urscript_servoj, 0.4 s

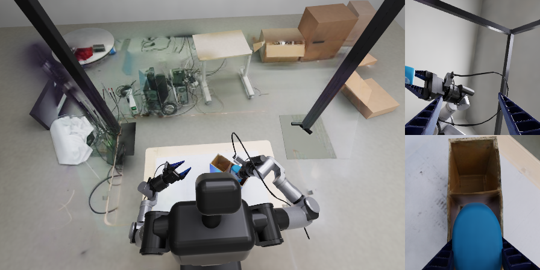R joints -15 -60 11 -125 -65 75 -98, 360 -218 222, 35 38 -86, 75 -67 1, 51. L joints -9 24 -4 -75 142 72 94, 380 101 317, 44 -84 33, 19 45 87, 74. Camera -143 38 1479, 53 -3 -85, -7 -100 0
servoj([-0.2689, -1.0488, 0.1855, -2.1802, -1.1295, 1.3076, -1.7124]) # right
rq_move(130) # right
servoj([-0.1595, 0.4246, -0.0622, -1.3149, 2.4832, 1.2629, 1.6352]) # left
rq_move(71) # left

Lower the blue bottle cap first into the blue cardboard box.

servoj([-0.2402, -1.0133, 0.2265, -2.1402, -1.0813, 1.2601, -1.7459]) # right
rq_move(229) # right
rq_move(69) # left
